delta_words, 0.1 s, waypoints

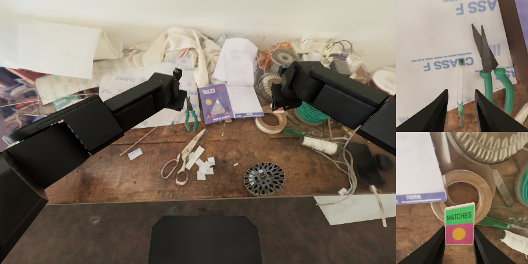R 281 502 382, 0 100 6, 100 0 1, 33. L -92 542 421, 7 97 25, 96 0 -27, 35. Base. Camera 600, -1 87 50, 100 1 0

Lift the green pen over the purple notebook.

R left 1 down 15 near 6 tipaway 0 close 5 L left 1 tipright 1 close 1 B500500500
